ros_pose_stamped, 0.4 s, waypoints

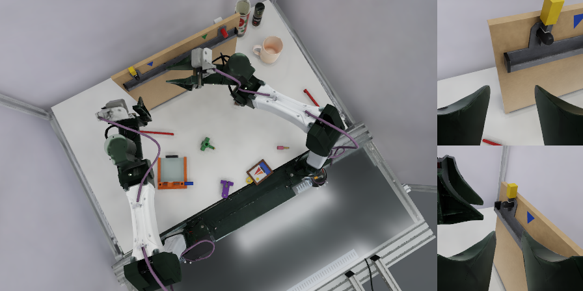R 482 37 338, 45 87 20, 85 -49 18, 32. L 493 186 286, 95 -32 -7, -32 -95 1, 58. Camera 166 55 958, 10 -6 -99, -49 -87 1
right_pose: {position: {x: 0.4822, y: 0.0371, z: 0.3385}, orientation: {x: -0.510, y: -0.376, z: -0.696, w: 0.339}}
right_gripper: {position: 0.0321}
left_pose: {position: {x: 0.4928, y: 0.1860, z: 0.2856}, orientation: {x: 0.721, y: -0.115, z: 0.674, w: 0.112}}
left_gripper: {position: 0.0582}

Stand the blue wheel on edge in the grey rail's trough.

right_pose: {position: {x: 0.4822, y: 0.0371, z: 0.3384}, orientation: {x: -0.510, y: -0.376, z: -0.695, w: 0.339}}
right_gripper: {position: 0.0324}
left_pose: {position: {x: 0.4252, y: 0.2797, z: 0.1815}, orientation: {x: 0.858, y: -0.013, z: 0.511, w: 0.045}}
left_gripper: {position: 0.0579}
